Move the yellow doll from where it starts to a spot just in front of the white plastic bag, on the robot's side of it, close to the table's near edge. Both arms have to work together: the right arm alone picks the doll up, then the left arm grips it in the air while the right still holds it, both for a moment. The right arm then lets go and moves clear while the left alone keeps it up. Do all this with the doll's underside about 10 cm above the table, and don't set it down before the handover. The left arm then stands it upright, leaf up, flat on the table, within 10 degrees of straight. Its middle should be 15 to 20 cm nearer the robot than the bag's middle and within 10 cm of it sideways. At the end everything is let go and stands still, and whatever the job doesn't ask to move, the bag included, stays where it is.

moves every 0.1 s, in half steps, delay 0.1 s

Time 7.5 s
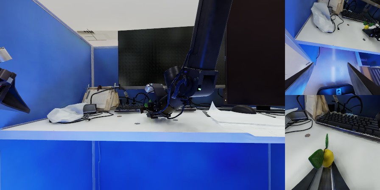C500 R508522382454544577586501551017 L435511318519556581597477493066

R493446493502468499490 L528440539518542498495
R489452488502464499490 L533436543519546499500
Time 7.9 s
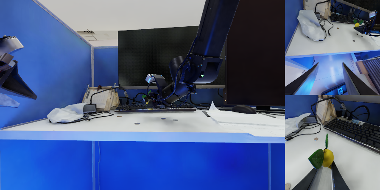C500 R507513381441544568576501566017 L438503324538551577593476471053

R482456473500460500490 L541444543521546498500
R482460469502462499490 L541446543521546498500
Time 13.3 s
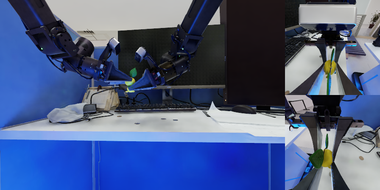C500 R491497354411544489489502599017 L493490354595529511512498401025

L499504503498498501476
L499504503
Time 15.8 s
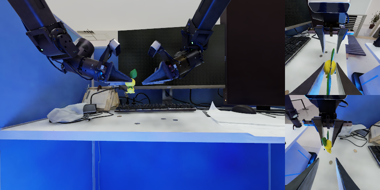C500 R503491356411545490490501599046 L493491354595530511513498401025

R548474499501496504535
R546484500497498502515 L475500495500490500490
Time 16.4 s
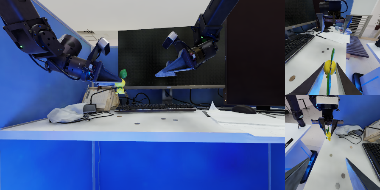C500 R515485357411545490489500599087 L484491351593530521523497403025

L430502496503470501490
L427502496501468502490
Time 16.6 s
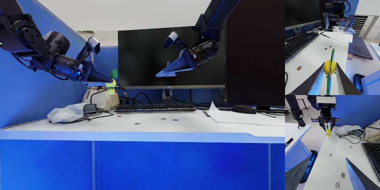C500 R516485357411545490489500599087 L477492350591529529531498405025

L430504496500470500490
L430508496500470500490
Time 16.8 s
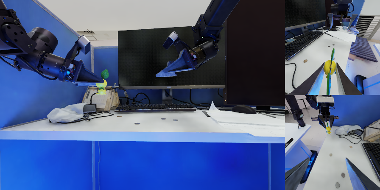C500 R516485357411545490489500599087 L470492349588529538540498408025

L426512494500468500490
L430512496501470502490
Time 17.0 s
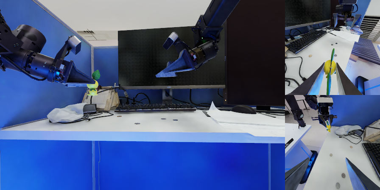C500 R515485357411544490489500599087 L464493348584529545548497412025

L430516496501470502490
L429524495501468502490
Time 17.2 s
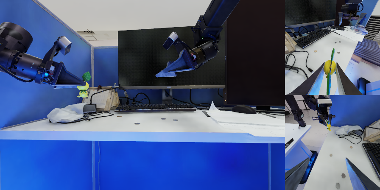C500 R515485357411544490488500599087 L458494347580529552555498417025

L433524494500470500490
L440532497503470501490
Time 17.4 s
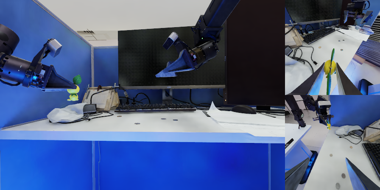C500 R515485357411544490488500599087 L451497346575530559562497422025

L447538500503470501490
L455540501501472502490
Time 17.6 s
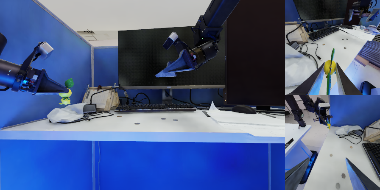C500 R515485357411544490488500599087 L446500345570529565569498427025

L465528505503480501490
L476524504503486501490
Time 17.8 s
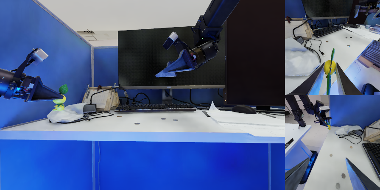C500 R515485357411544490488500599087 L443503345565529570574498432025

L485526503501492502490
L489524502501494502490
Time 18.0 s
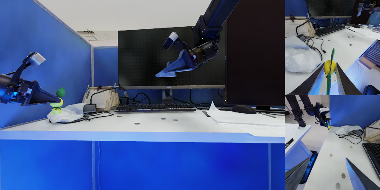C500 R515485357411544490488500599087 L441506345563529572575498434025

L489520502501494502490
L489516502501494502490
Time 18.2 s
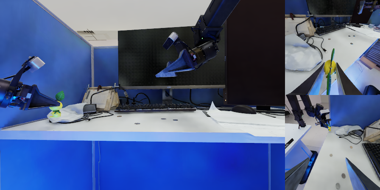C500 R515485357411544490488500599087 L441508345563529572576498435025

L491516504
L489518502
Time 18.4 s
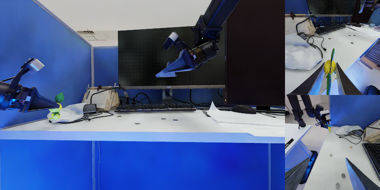C500 R515485357411544490488500599087 L441509345563529572576498435025

L489518502
L491514501
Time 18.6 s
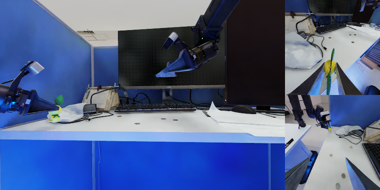C500 R515485357411544490488500599087 L440511345562529573576498435025

L496506501
L496502501
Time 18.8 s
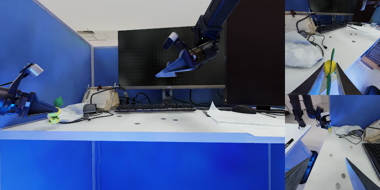C500 R515485357411544490488500599087 L440512345562529573577498436025

L496504501
L497504499
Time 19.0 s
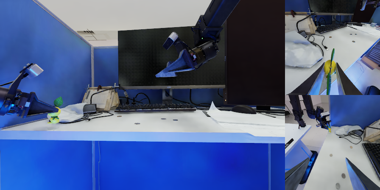C500 R515485357411544490488500599087 L440512345562529573577499436025

hold
hold
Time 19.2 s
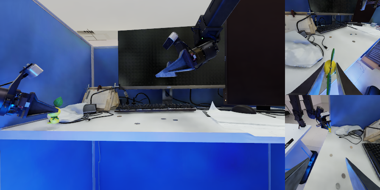C500 R515485357411544490488500599087 L440512345562529573577499436025

hold
hold
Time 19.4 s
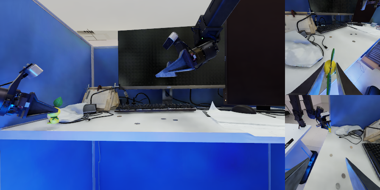C500 R515485357411544490488500599087 L439512345561529573577499436025

hold
hold
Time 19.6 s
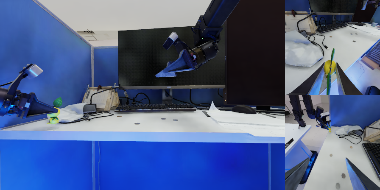C500 R515485357411544490488500599087 L439512345561529574577499437025

hold
L500504500
L500506500
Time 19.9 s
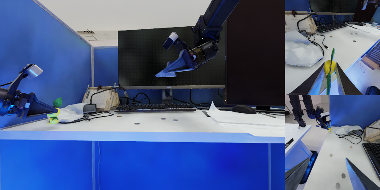C500 R515485357411544490488500599087 L439512345561529574577499437025

L500508500
L500508500
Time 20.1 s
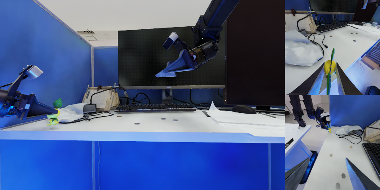C500 R515485357411544490488500599087 L439513345561529574577499437025

L499508503
L501508502
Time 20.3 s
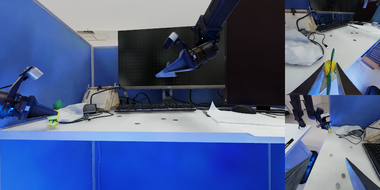C500 R515485357411544490488500599087 L439514345561529574577498437025

L501508502
L498508501
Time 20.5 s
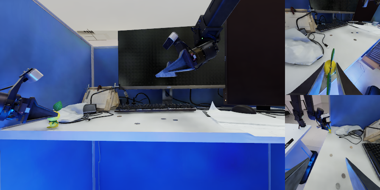C500 R515485357411544490488500599087 L439515345561530574577499437025

L498508501
L500508500
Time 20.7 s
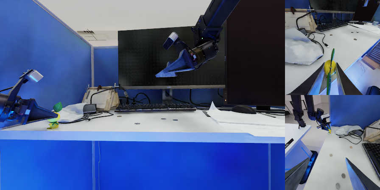C500 R515485357411544490488500599087 L439516345561529574577499437025

L501512497
L500500500500500500490
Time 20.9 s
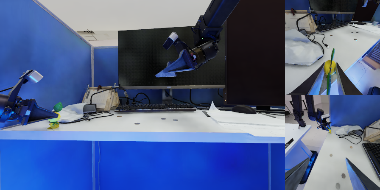C500 R515485357411544490488500599087 L439516346561528574577500436025

hold
hold
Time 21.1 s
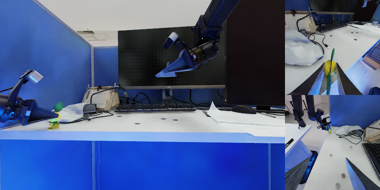C500 R515485357411544490488500599087 L439516346561527574577501436025

hold
hold
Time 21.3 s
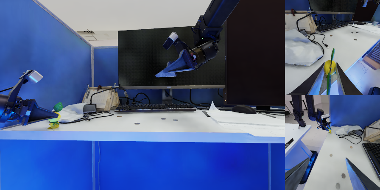C500 R515485357411544490488500599087 L439516346561528574577500436025

L500502500500500500532
L500502500500500500532
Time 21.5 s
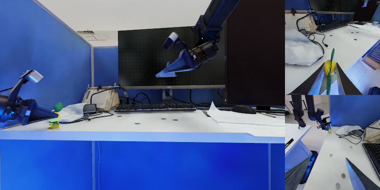C500 R515485357411544490488500599087 L439516346561528574577500437027

L500500500500500500526
L500500500500500500507
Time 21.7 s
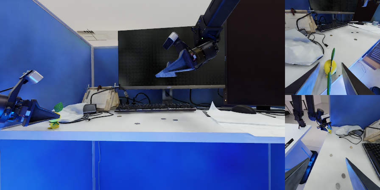C500 R515485357411544490488500599087 L439516346561528574577500437051

hold
hold
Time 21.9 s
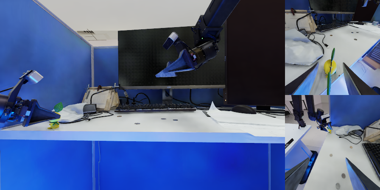C500 R515485357411544490488500599087 L439516346561528574577500437055

hold
L497478495
L495456489
L494434477500500500533
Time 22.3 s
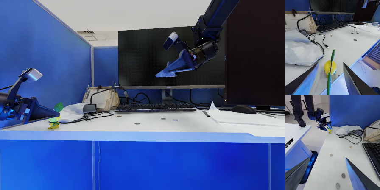C500 R515485357411544490488500599087 L439513345560528575578501437055

L495430465497502499533
L500438457496504498520
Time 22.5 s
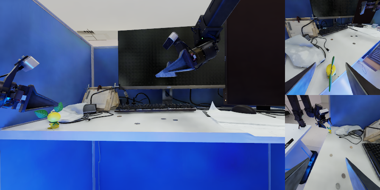C500 R515485357411544490488500599087 L438505343560526576578502438076

L505452453493504497500
L505480468493504497500
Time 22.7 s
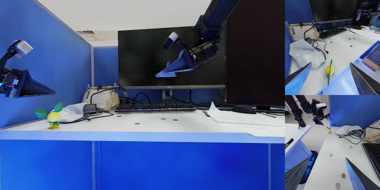C500 R515485357411544490488500599087 L437498340560526576578502437087

L504498485494502499500
L502506496
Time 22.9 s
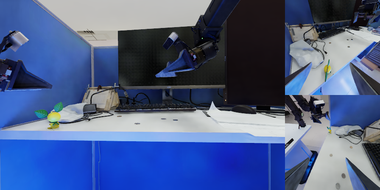C500 R515485357411544490488500599087 L438496337561527575578501437087

hold
hold
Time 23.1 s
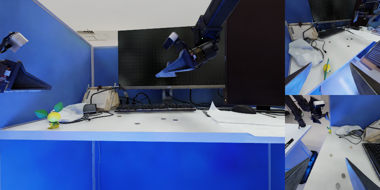C500 R515485357411544490488500599087 L438497337561527575578500437087

hold
hold
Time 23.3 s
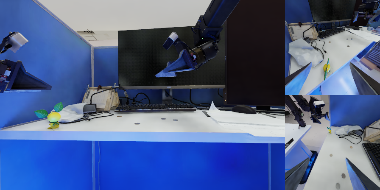C500 R515485357411544490488500599087 L438497337561527575578500437087

hold
hold
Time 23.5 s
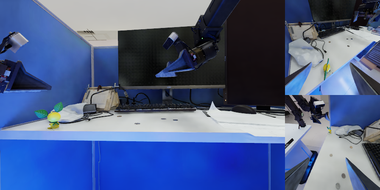C500 R515485357411544490488500599087 L438497337561528575578500437087

hold
hold
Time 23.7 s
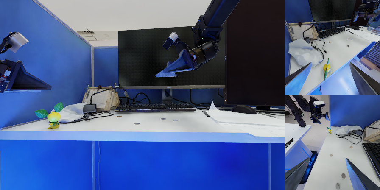C500 R515485357411544490488500599087 L438497337561528575578500437087

hold
hold
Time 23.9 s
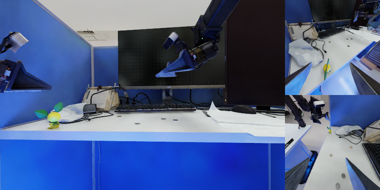C500 R515485357411544490488500599087 L438497337561527575578500437087

hold
hold
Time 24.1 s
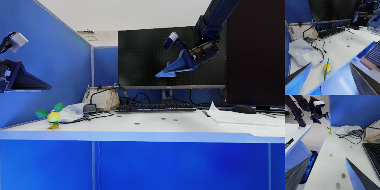C500 R515485357411544490488500599087 L438497337561527575578500437087

hold
hold
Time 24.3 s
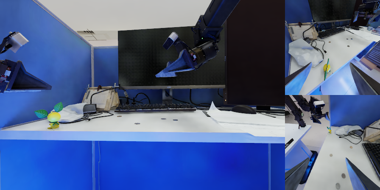C500 R515485357411544490488500599087 L438497337561527575578500437087

done
